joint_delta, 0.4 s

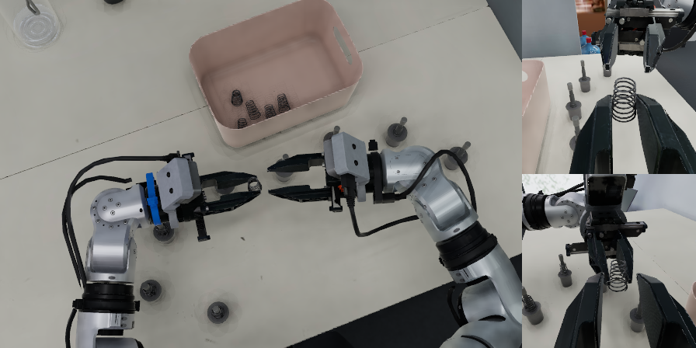R joints -24 -45 6 -4 42 16 61, 300 -81 174, 28 95 -13, 96 -28 0, 26. L joints -51 21 -21 30 -28 9 -74, 309 -47 156, -12 -99 -5, -99 12 2, 17. Camera 73 17 954, 29 -10 -95, -32 -95 0

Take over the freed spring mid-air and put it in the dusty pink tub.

R493509509501496504492499 L501501498489501506505485
